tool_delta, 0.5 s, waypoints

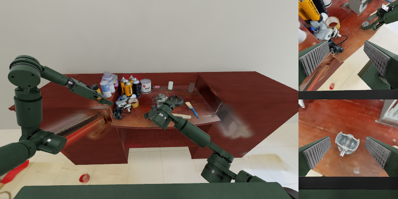R 11 581 554, -23 79 57, 93 0 38, 74. L -248 379 480, 43 79 44, 71 0 -70, 73. Base. Camera 616, 0 61 79, 100 1 0

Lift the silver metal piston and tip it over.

R495499515500500500502 L500500500500500500502 B500500500
